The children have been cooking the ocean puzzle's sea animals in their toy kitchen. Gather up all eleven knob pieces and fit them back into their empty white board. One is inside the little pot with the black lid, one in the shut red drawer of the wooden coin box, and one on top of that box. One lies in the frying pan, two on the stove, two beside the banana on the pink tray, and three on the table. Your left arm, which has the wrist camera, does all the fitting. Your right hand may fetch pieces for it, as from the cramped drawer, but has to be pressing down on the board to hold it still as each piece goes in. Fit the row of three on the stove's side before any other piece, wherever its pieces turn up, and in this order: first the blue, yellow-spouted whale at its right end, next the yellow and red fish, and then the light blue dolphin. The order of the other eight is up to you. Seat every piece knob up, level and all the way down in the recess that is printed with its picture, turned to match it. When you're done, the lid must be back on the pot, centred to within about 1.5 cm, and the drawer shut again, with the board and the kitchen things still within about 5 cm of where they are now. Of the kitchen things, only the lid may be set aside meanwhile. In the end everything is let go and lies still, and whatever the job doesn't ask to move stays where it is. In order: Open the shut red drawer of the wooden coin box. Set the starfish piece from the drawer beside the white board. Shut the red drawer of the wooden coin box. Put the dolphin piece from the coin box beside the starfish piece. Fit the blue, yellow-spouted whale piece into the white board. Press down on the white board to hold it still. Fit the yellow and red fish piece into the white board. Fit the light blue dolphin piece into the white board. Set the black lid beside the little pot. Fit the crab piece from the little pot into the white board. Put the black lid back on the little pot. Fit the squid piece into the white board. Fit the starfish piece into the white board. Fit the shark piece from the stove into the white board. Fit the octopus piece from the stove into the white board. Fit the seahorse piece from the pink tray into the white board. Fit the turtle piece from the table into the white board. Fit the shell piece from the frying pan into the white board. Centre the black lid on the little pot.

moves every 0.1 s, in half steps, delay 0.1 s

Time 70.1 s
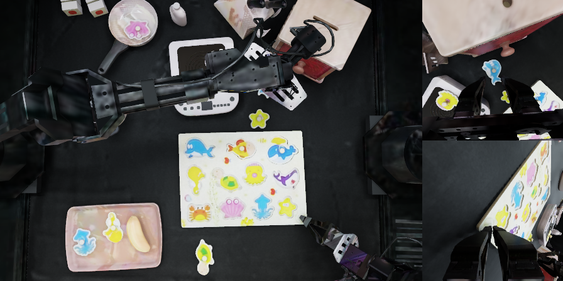C587 R557666213437568539557574463000 L540663293523595523570500429033

R511514507 L512524509
R511514507 L508524509
R509514508 L505518509
R508514507 L504514507
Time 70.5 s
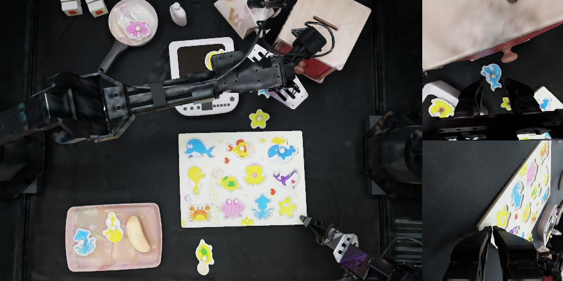C587 R557666213437568539557574463000 L542667294523595523571500429033

R511514507 L504508502
R511514507 L501506502
R511516507
R509516508
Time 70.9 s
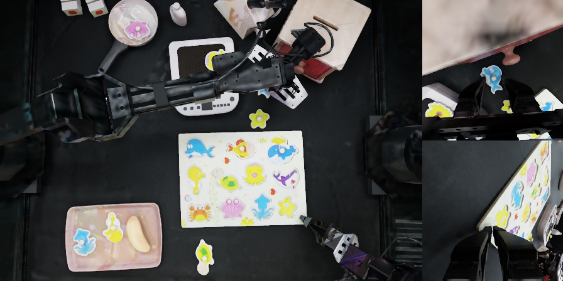C587 R557666213437568539557574463000 L542669295523595523571500429033

R509516508
R511516507
R511516507
R511516507
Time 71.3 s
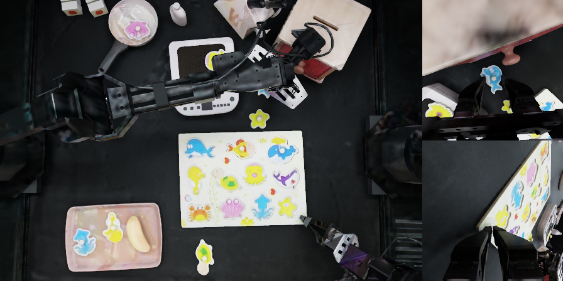C587 R557666213437568539557574463000 L542669295523595523570500429033

R509516508
R509516508
R511516507 L500500500502500499467
R511516507 L500500500502500499467
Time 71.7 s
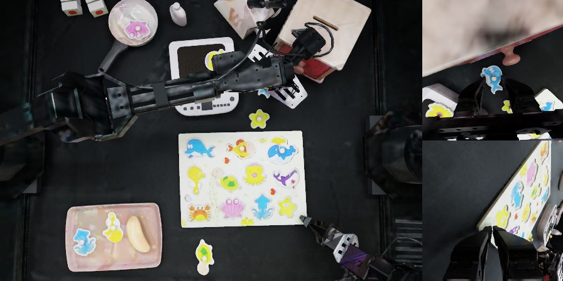C587 R557666213437568539557574463000 L543669295524595523570500429021

R511516507 L499500498500500500480
R510514506 L496498498500500500492
R511516507 L496498498500500500492
R509516508 L499498498500500500492
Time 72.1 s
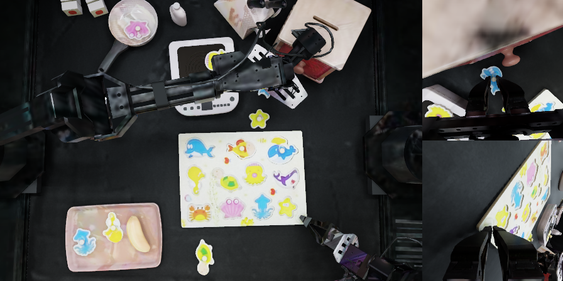C587 R557666213437568539557574463000 L542669295524594523570500428010

R509516508
R511516507
R511516507 L500498500
R511516507 L500494500
R511516507 L500482500
R511516507 L498470497
R511516507 L490442487
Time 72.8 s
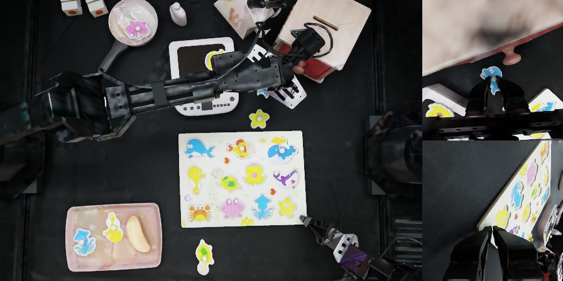C587 R557666213437568539557574463000 L542669295522595523570500429010

R511514507 L482412480
R511514507 L467398463499492498492
R510516506 L455402450497482499492
R509516508 L438428429492452507492
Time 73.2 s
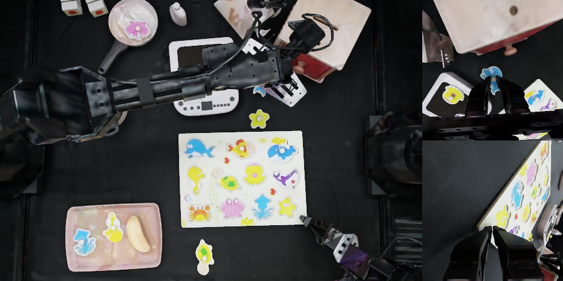C587 R557666213437568539557574463000 L535655292520595523575500434010

R509516508 L427446417489428513492
R511514507 L421468416491412517492
R511514507 L422478420495410519492
R510514506 L424486428502408520492
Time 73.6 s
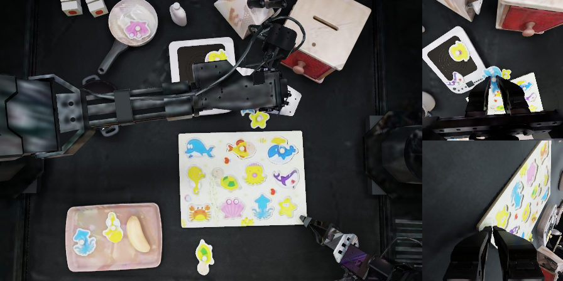C587 R557666213437568539557574463000 L522649279500598522598505480010

R510514506 L424492433508408521492
R511514507 L426496432515408522492
R511516507 L425498430519410521492
R511516507 L426506432524414521492
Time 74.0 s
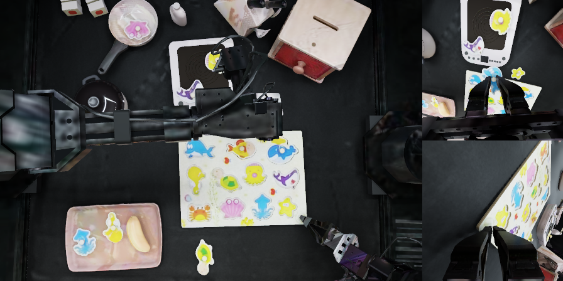C587 R557666213437568539557574463000 L509649268475595520590515541010

R509514508 L426514432526418522492
R509514508 L437528439528428521492
R509514508 L447540448528438521492
R511516507 L459554461522454518492
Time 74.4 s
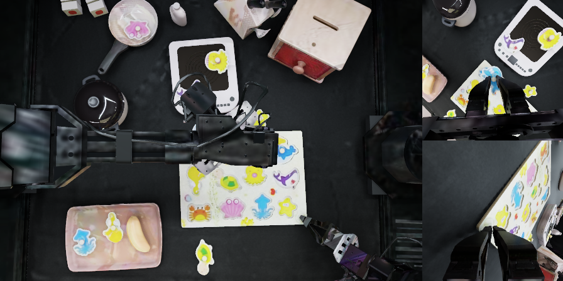C587 R557666213437568539557574463000 L498652258455587518555511583010

R511514507 L466568469517466518492
R511514507 L477560481510482513492
R511514507 L485550486503494510492
R509516508 L490534490501500506492
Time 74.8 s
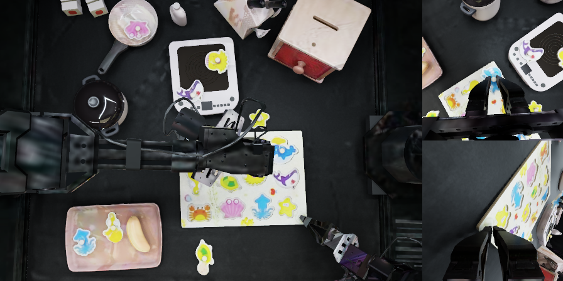C587 R557666213437568539557574463000 L496658256449585517544508589010

R509516508 L491526492501500506492
R509514508 L492520491501500506492
R511514507 L492516491
R511514507 L492516491499502505492
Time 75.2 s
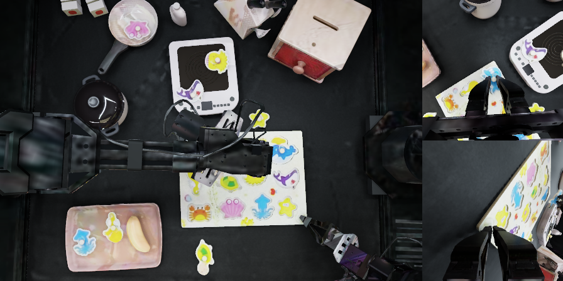C587 R557666213437568539557574463000 L496659256449584517544508590010

R510514506 L492516491499502505492
R509514508 L493514492
R509516508 L497508495
R511516507 L499506498
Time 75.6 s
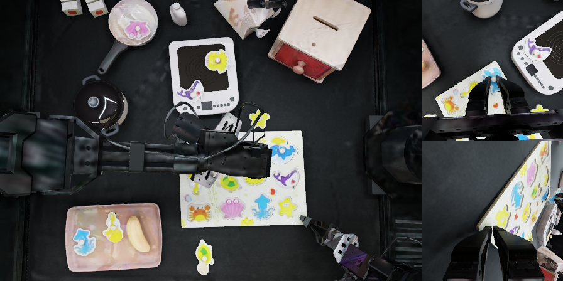C587 R557666213437568539557574463000 L495661255448583518544509589010

R510514506
R511514507
R511514507
R509516508
R510514506 L500502500501500502492
R511514507 L503506498
R511514507 L505508497503500501492
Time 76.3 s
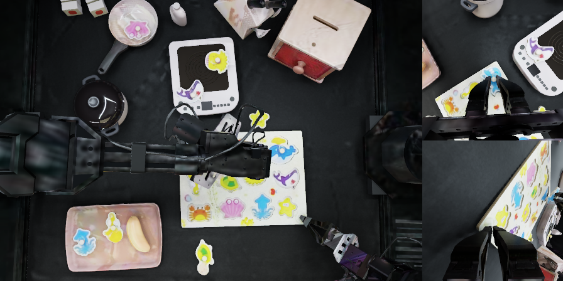C587 R557666213437568539557574463000 L494663255446582517544510589010

R511516507 L509506495
R509516508 L509502495
R509514508 L509500495
R509514508 L508498498
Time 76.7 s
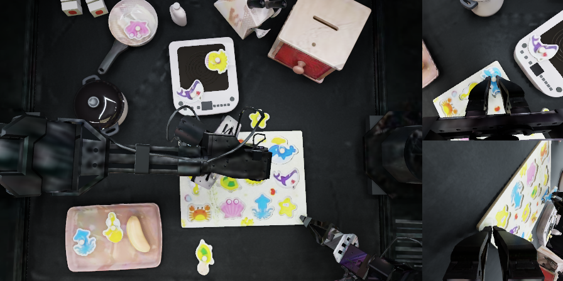C587 R557666213437568539557574463000 L494664254446582518544510589010

R511514507 L506498499
R511516507 L506496499
R511516507 L506496499
R510514506 L505496501
R510514506 L505496501
R509516508 L506496499
R509516508 L504496500
R509516508 L503498498
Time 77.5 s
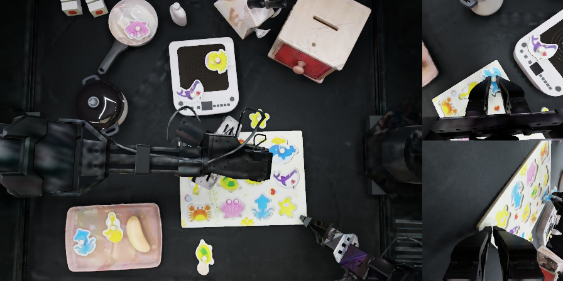C587 R557666213437568539557574463000 L495664254446582518544509589010

R511516507
R510514506
R510514506
R509516508
R511516507 L502502499503498501492
R511516507 L502504499
R510514506 L503506501
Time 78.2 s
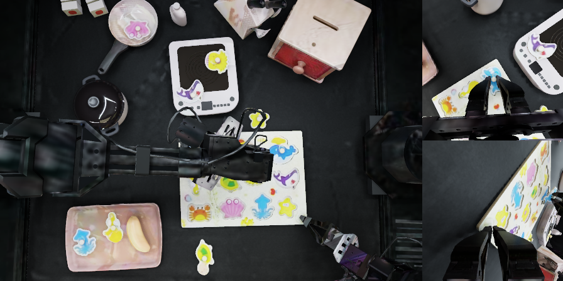C587 R557666213437568539557574463000 L496664254447583519544508590010

R510514506 L502508499
R509516508 L502508499
R509516508 L502506499
R509516508 L502504499
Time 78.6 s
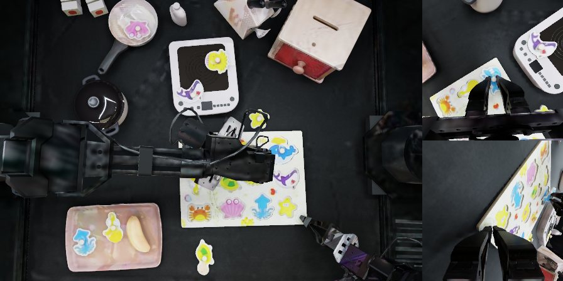C587 R557666213437568539557574463000 L496664254447582519544508590010

R511516507 L502502499
R511514507 L500506500499500494492
R511516507 L496510500497500488492
R510514506 L493510500496500481492
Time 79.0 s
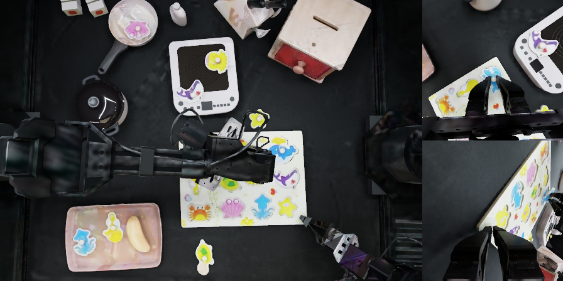C587 R557666212437568539557574463000 L497666254449584519544507590010

R510516506 L493508500497500479492
R511516507 L491508501496500477492
R509516508 L491510501495500475492
R511516507 L491510501494500478492
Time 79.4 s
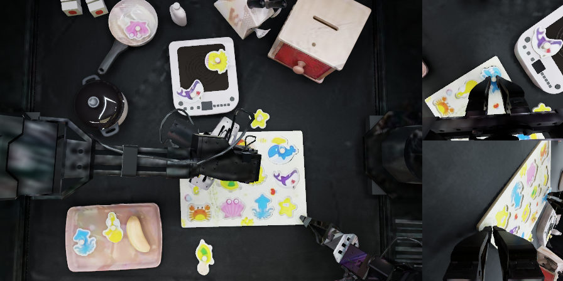C587 R557666212437568539557574463000 L496667254461590518545501589010

R511518507 L491508501495498480492
R511516507 L491506501496498489492
R511516507 L492502502
R511516507 L491502501
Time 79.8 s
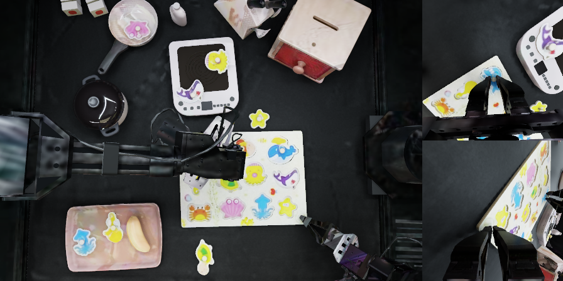C587 R557666212437568539557574463000 L496668254469594517545499589010

R511514507 L492502502
R511514507 L494502501
R509514508 L494500501
R509514508 L494502501
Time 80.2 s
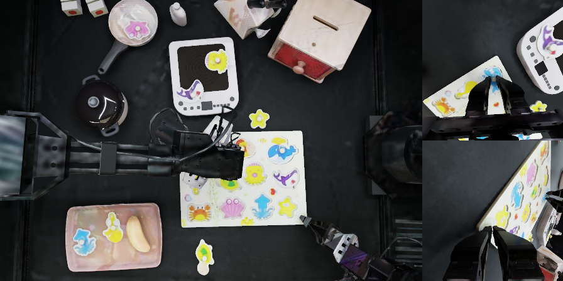C587 R557666212437568539557574463000 L496668254470594516545499590009

R509514508 L496502500
R511514507
R511514507
R511512507
R511512507 L497500499501500502517
R511512507 L497498499501500502517
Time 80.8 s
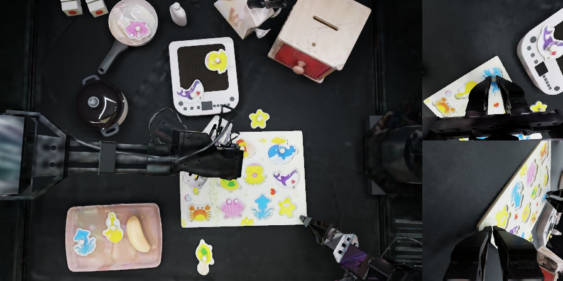C587 R557666212437568539557574463000 L495668253469594516544500590018

R511514507 L498486501500500500514
R509516508 L504474502
R511518507 L495456507501504497500
R510518506 L487440510500506496500
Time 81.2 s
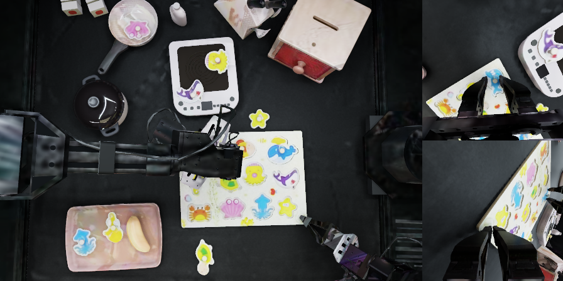C587 R557666212437568539557574463000 L493666253467593515544501590025

R511518507 L462434522498512492500
R511516507 L437436534496516493500
R511516507 L411438549495522491500
R511514507 L392442558495524491500
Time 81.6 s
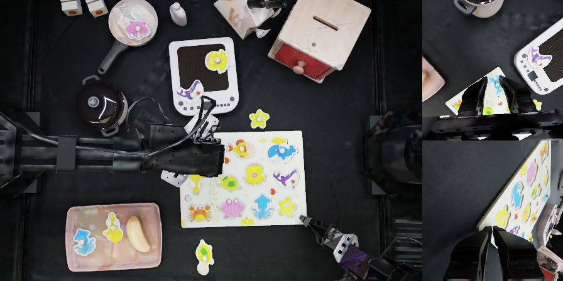C587 R557666212437568539557574463000 L483656257471594516553502585025

R511514507 L385446562497526490500
R509514508 L383450561497528490500
R510514506 L383456558496528493500
R509514508 L387460556496526493500
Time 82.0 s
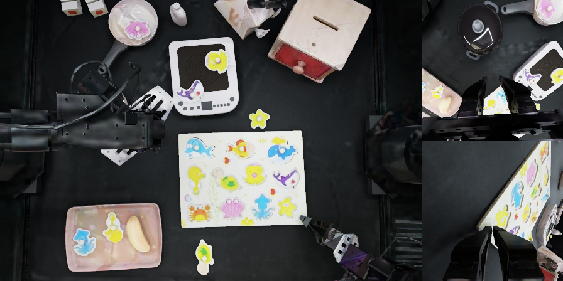C587 R557666212437568539557574463000 L462646267479596517567502574025

R511512507 L402470550499520494500
R511512507 L414478543500518496500
R511512507 L435490535501514497500
R511512507 L450498529500510500500
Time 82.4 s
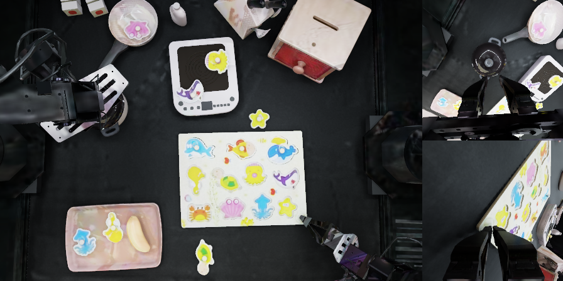C587 R557666212437568539557574463000 L444641275484597518576500566025

R511514507 L470510520
R511514507 L483518514
R511514507 L496516509
R511516507 L501510509
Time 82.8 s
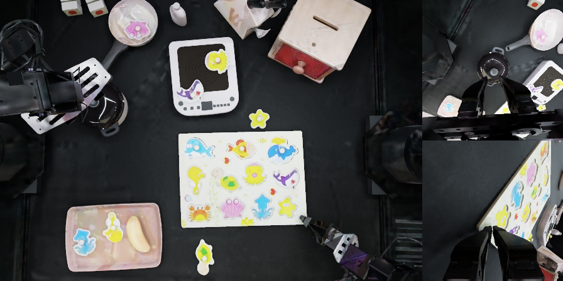C587 R557666212437568539557574463000 L441642276485597518576500565025

R511516507 L502506508
R509514508 L501506506
R509516508 L502506508
R510516506 L502506508
R511516507 L503506505
R511514507 L502504503
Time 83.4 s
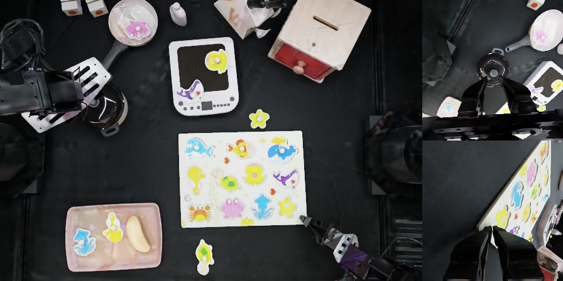C587 R557666212437568539557574463000 L441643277484597518577500564025

R510514506
R510516506
R509516508
R511516507
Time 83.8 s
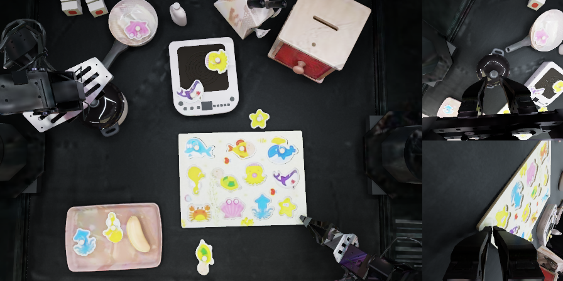C587 R557666212437568539557574463000 L441643277484597518577501564025

R511516507 L503498501
R511516507 L503498501
R509516508 L503498501
R511516507
R510518506
R511516507 L503510498500500500522
R511516507 L504520495500502500522
R511516507 L504530495500502500513
R511514507 L499536494
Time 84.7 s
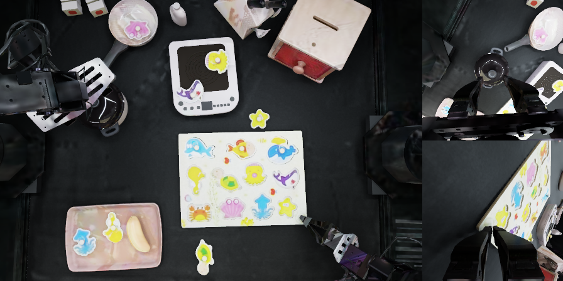C587 R557666212437568539557574463000 L443645277485597519577499563047

R511514507 L493536495
R509514508 L490534494
R509514508 L488530495
R510514506 L489526497
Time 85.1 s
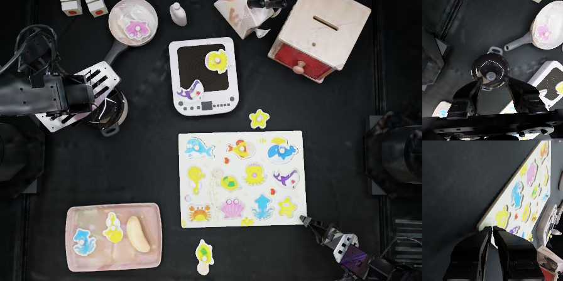C587 R557666212437568539557574463000 L443649277486597519578499563047

R511514507 L489518497
R511514507 L488516495
R510514506 L488512495
R510514506 L488510495
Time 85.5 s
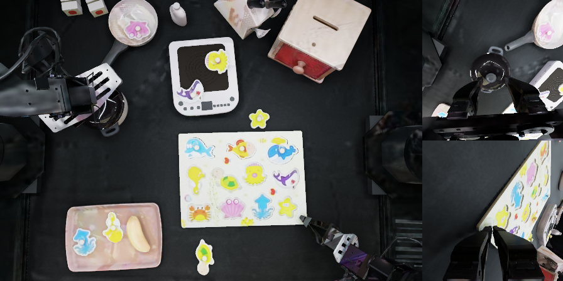C587 R557666212437568539557574463000 L443651277486597519578499563047

R509514508 L488508495
R509512508 L488508495
R509512508 L490508494
R511514507 L490508494
R511514507 L494506497
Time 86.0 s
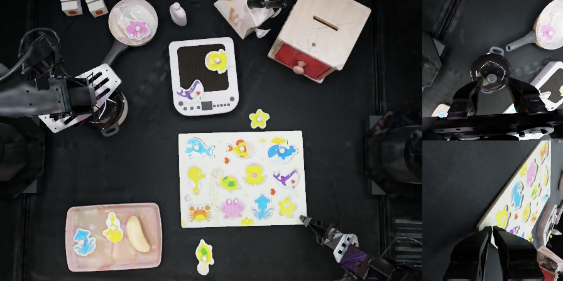C587 R557666212437568539557574463000 L442652277485597519577500563047

R511514507 L496502498
R509512508
R511512507
R511514507
R511514507
R511514507 L500500500500500500460
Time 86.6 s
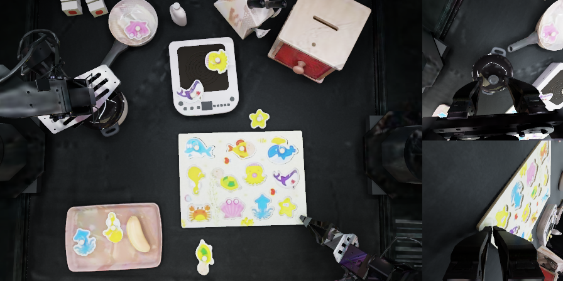C587 R557666212437568539557574463000 L441652277484597519577500564047

R511514507 L500498500500500500460
R509514508 L500500500500500500467
R511514507 L500500500500500500479
R511514507 L500500500500500500479
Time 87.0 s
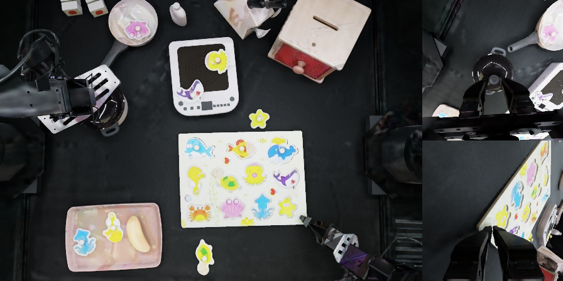C587 R557666212437568539557574463000 L441652277484597518577501564022

R511514507 L500498500500500500479
R510514506
R510514506
R509514508
R511516507
R511516507
R511516507 L503496501
R509516508 L500486500
R511516507 L502474499
R511516507 L513468490
R511516507 L524466482
R511516507 L548474451
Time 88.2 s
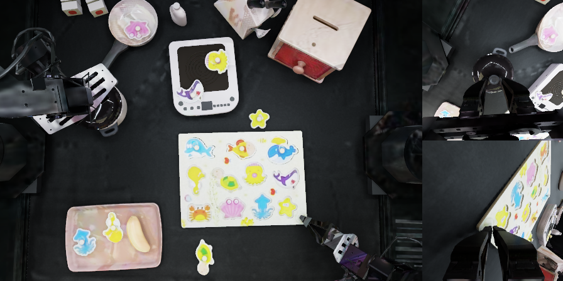C587 R557666212437568539557574463000 L441649276482597518577502564022

R509516508 L565482428
R511516507 L580492403
R511516507 L588496392
R511516507 L584506398
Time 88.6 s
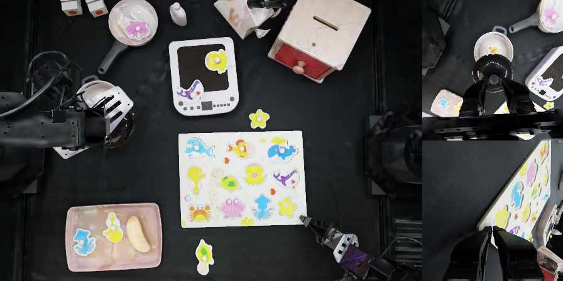C587 R557666212437568539557574463000 L452647261483597518577501564022

R510516506 L574516409
R511516507 L554538437
R511516507 L536554458
R511516507 L523560480
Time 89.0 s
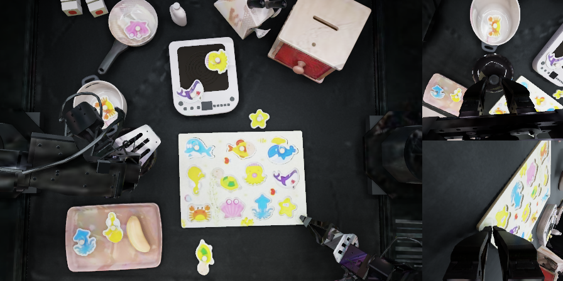C587 R557666212437568539557574463000 L461654249483597519577502564022

R511516507 L513560490
R511516507 L504546495
R511516507 L501532497
R511516507 L501520497
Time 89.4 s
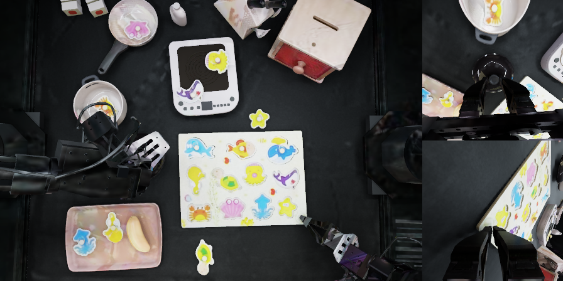C587 R557666212437568539557574463000 L463662248484597518577501564022

R511516507 L499514498
R511516507 L499510498
R511516507 L498508497
R511516507 L496506498
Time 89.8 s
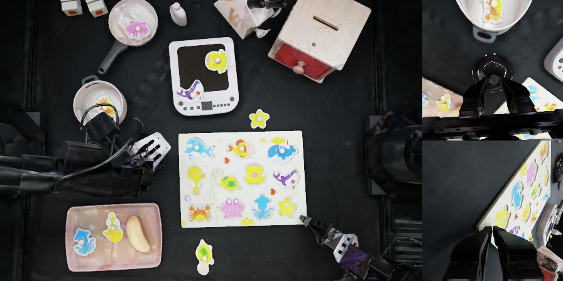C587 R557666212437568539557574463000 L463664248484597518577501564022

R511516507 L499504498
R511516507 L498502497
R511516507
R511516507
R511516507
R511516507
R511516507
R511516507
R511516507
R511516507 L499500498502500499514
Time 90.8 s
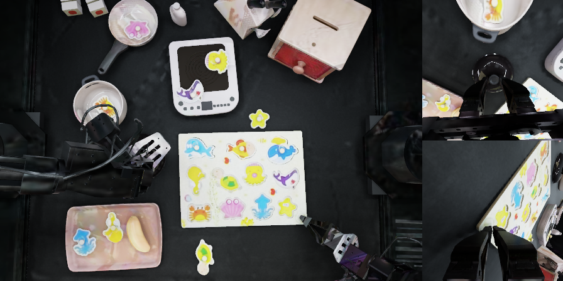C587 R557666212437568539557574463000 L463665248484597518577501564022

R511516507 L499500498502500499514
R511516507 L500498500500500500512
R510516506 L502496503
R511516507 L502482503
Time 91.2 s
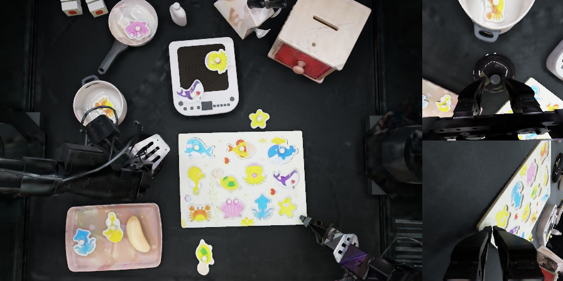C587 R557666212437568539557574463000 L463665247484597519577501564035

R511516507 L503470505
R511516507 L496438516494514497500
R511516507 L492412526487528494500
R511516507 L474410552483538494500
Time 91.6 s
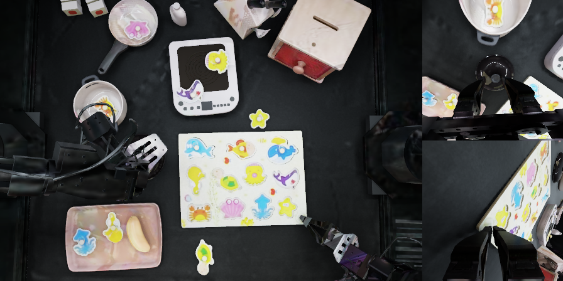C587 R557666212437568539557574463000 L461657248485597517583503556035

R511516507 L453424571481542495500
R510514506 L434456594480550493500
R510514506 L422482605479558491500
R511516507 L427518598481552490500
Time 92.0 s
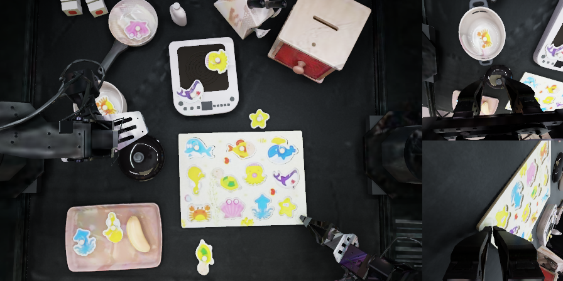C587 R557666212437568539557574463000 L451648263492599509597506523035

R509516508 L440542583482544489500
R509516508 L462554554488532491500
R511516507 L474558536492524493500
R511514507 L486546520495514496500
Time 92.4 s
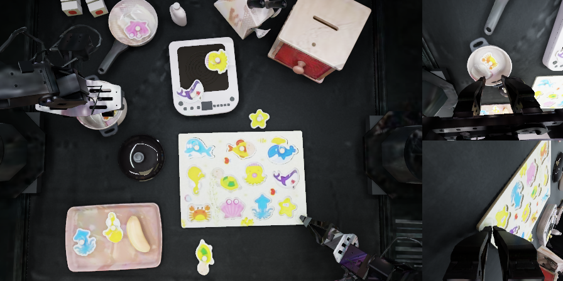C587 R557666212437568539557574463000 L443656274499600502600501499035

R511514507 L489536513496508498500
R509516508 L494520510
R509516508 L498510508
R511516507 L499506505
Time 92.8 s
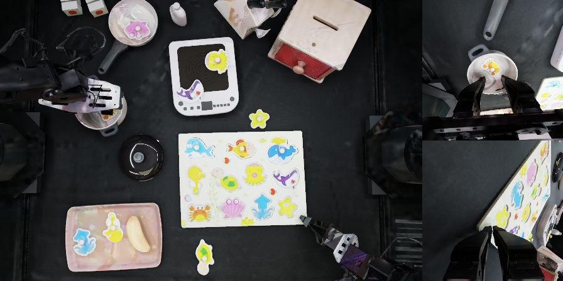C587 R557666212437568539557574463000 L442660275500600501600500495035

R511514507 L500504504
R510514506 L499504505
R511514507 L499504505
R511516507 L500502504
R511516507
